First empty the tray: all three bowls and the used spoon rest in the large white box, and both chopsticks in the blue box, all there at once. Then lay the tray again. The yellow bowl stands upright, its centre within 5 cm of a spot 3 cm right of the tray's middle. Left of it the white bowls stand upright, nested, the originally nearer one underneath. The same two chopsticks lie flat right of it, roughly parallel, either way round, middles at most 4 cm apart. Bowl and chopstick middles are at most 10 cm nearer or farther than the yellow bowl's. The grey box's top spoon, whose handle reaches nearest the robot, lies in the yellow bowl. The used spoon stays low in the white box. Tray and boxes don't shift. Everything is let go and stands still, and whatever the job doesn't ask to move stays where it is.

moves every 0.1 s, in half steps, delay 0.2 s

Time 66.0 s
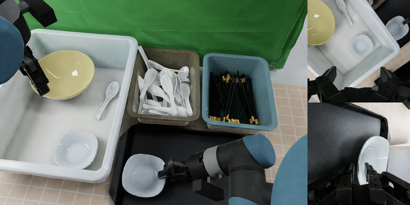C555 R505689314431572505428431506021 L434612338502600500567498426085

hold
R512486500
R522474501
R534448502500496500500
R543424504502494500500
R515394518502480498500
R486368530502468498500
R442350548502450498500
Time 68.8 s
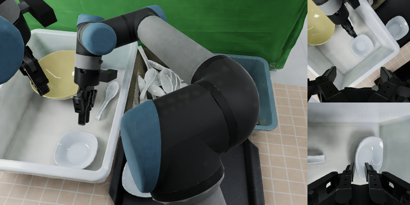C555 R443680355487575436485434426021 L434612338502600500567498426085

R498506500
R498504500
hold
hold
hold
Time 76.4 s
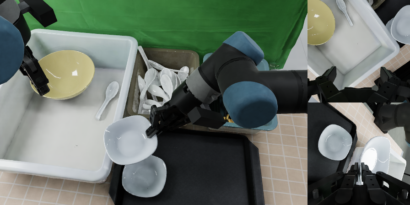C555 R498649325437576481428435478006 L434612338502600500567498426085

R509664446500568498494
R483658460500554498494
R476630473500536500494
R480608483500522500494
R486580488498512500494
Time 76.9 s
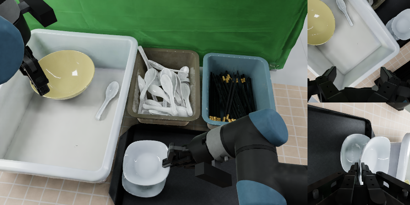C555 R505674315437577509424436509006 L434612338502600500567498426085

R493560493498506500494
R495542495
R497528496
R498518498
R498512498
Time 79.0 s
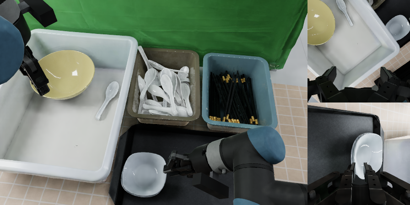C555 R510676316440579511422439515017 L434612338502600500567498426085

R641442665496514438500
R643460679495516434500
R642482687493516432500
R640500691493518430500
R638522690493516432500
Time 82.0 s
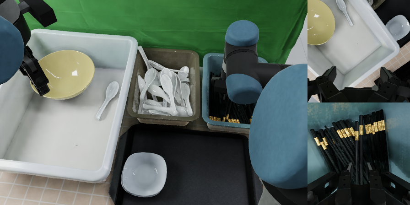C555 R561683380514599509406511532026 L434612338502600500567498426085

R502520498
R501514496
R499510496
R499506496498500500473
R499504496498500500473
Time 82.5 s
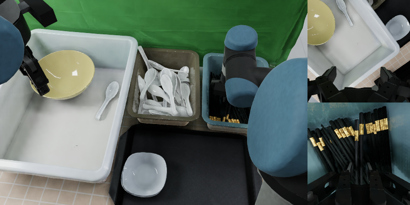C555 R561686381514599509406511532026 L434612338502600500567498426085

R499504496498500500473
R499504496
R506496499500500500487
R512488500500500500488
R514464502500500500488
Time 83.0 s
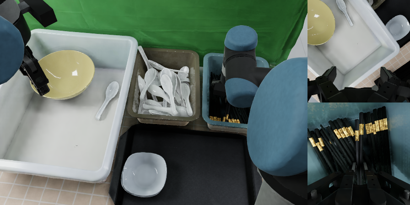C555 R561686381514599509406511532012 L434612338502600500567498426085

R516442502
R513434504
R509432505
R504444503
R503456504
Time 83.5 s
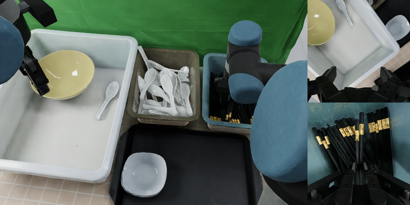C555 R563682381514599508406511532012 L434612338502600500567498426085

R503468504
R500478502
R500484502
R500488502
R500490502
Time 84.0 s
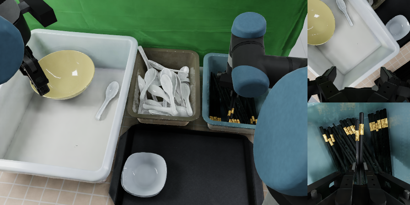C555 R564677381514599508406511532012 L434612338502600500567498426085

R500492502
R500496502
hold
hold
hold
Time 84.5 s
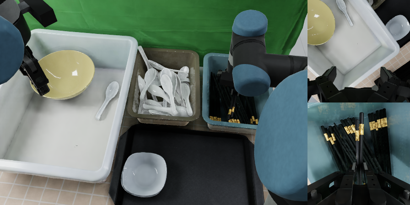C555 R564675381514599509406511532012 L434612338502600500567498426085

hold
R498488502496496503490
R499474504495492505490
R494442487493486509490
R492416469490480513490
R487408417490478515490
R481410369490476515490
R477432324492480513490
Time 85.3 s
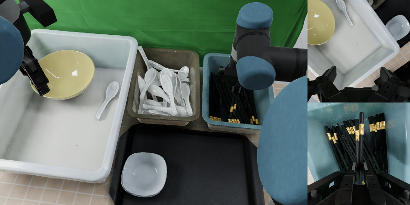C555 R563668379510599506404508526012 L434612338502600500567498426085

R474454290493486509490
R474478269495490507490
R472496260497494504490
R474514255
R474526253
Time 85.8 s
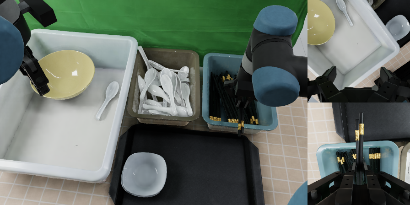C555 R560659355504600503402504518012 L434612338502600500567498426085

R479550265
R483570276498498502490
R491598322496496503490
R498620365496494503490
R507634430495492505490
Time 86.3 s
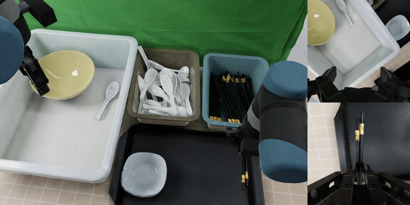C555 R557664317503600503401502516012 L434612338502600500567498426085

R516642482495492505490
R515628506495492505490
R512612517497494504490
R508588513
R505568505
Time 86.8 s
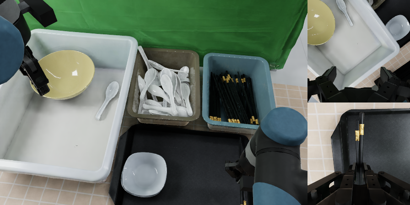C555 R558683310501600501401501512012 L434612338502600500567498426085

R502548502
R500534498
R499522496
R499514496
R499510496498500500514
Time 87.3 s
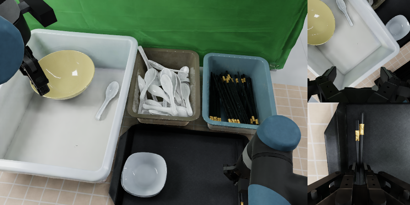C555 R559691312500600501401500511012 L434612338502600500567498426085

R497508496498500500511
R497506496498500500511
R497504496498500500511
R499504496
hold
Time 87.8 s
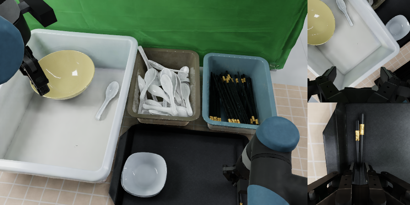C555 R559692312500600500401500511023 L434612338502600500567498426085

hold
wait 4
R500482500
R500464500
R481428511502492498500
R464398521501484496500
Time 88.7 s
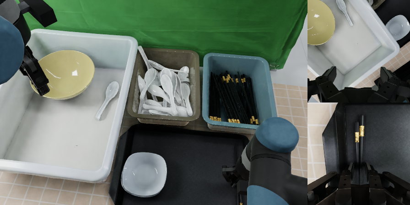C555 R559692311500600500401500511023 L434612338502600500567498426085

R425376542505464491507
R391364561506448487507
R357368577510430485509
R334374590514418482509
R317388597518406482500
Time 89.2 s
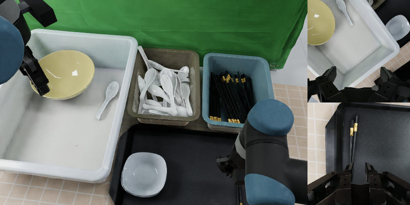C555 R550676316504600502400504496029 L434612338502600500567498426085

R306398602522398481500
R300410605524392481500
R294418608526388480500
R293426610528384480500
R289432611528380480500
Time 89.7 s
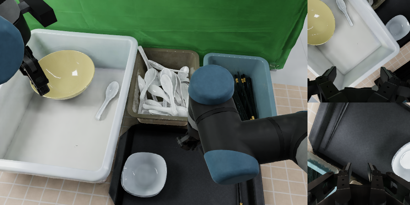C555 R523661331509598515416516449032 L434612338502600500567498426085

R287442611530378480500
R285450611530376480500
R283466611530378482500
R281480612530378484500
R283502611530382486500
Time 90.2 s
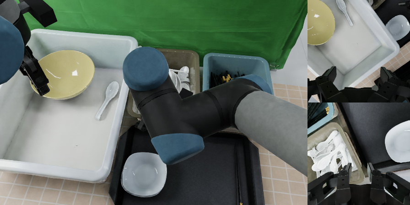C555 R492652348503594534463533413032 L434612338502600500567498426085

R282520609531384488500
R288546607529390492500
R294568602527394494500
R316584589524406499500
R339592578520418501500
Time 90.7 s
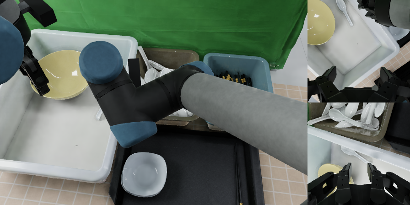C555 R460654365485588544520547414032 L434612338502600500567498426085

R375582559516438502500
R405570543512454502500
R437552528508468503500
R458536518506480501500
R475522509504488501500
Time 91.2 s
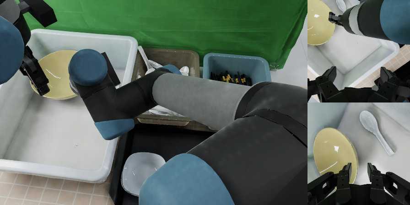C555 R440666374469584544547554430032 L434612338502600500567498426085

R485512506502492500500
R490506503
R492502501
R494502501
R496502501
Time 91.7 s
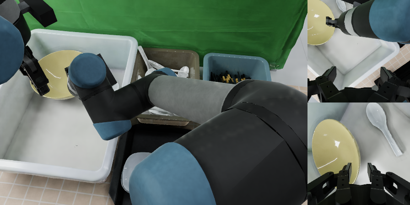C555 R438669376467584544551555434032 L434612338502600500567498426085

R496502501
hold
hold
hold
hold
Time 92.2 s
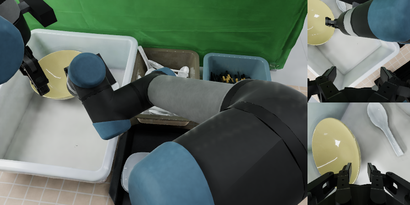C555 R437669376466584544551555434032 L434612338502600500567498426085

hold
R494510503500506500500
R487522506500512500500
R478542517500512502500
R473560528500512502500
R474562532500508502500
R476558533
R481548527
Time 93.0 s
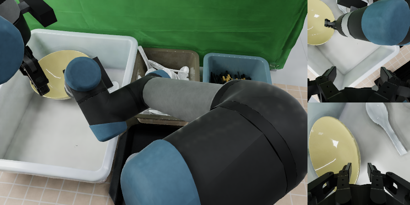C555 R434675378468584545548555432032 L434612338502600500567498426085

R487536522
R490526515
R493518511
R497510508500500500484
R499506506500500500484
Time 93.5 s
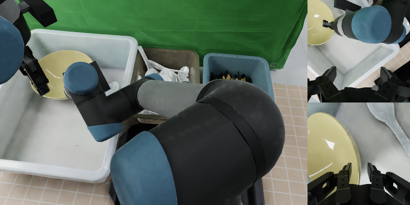C555 R432681381468584545547555431032 L434612338502600500567498426085

R499502504500500500484
hold
hold
hold
hold
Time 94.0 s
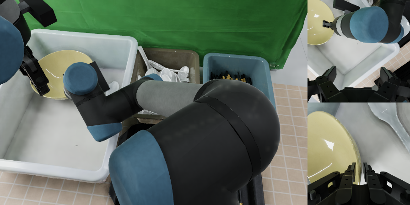C555 R431682382468584545547555431016 L434612338502600500567498426085

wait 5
R502500500500500500484
R502500500500500500484
R502500500500500500484
hold
R503490494500500500492
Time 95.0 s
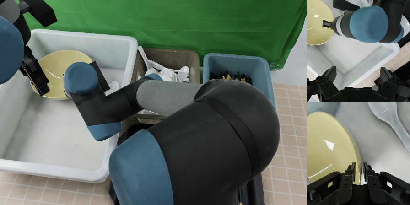C555 R431682382468583545547555431008 L434612338502600500567498426085

R505482489500500500492
R508460481500500500492
R509440475
R509434475
R505432479
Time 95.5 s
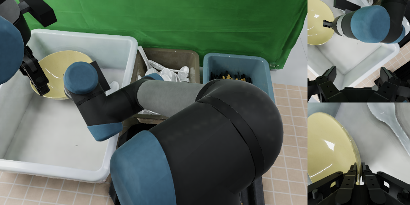C555 R432680381468584545547555431008 L434612338502600500567498426085

R502444484
R501454490
R499468492
R497476496
R497482496
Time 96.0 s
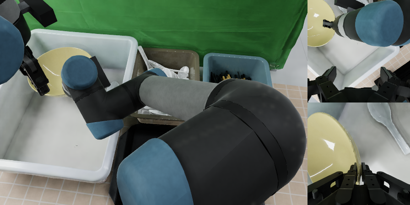C555 R433673378469584544547554431008 L434612338502600500567498426085

R496486499
R496488499
R496488499
R496488499
R498490498
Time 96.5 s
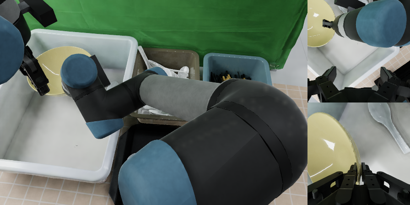C555 R433672378469584544547554431008 L434612338502600500567498426085

R498494500
hold
hold
hold
hold
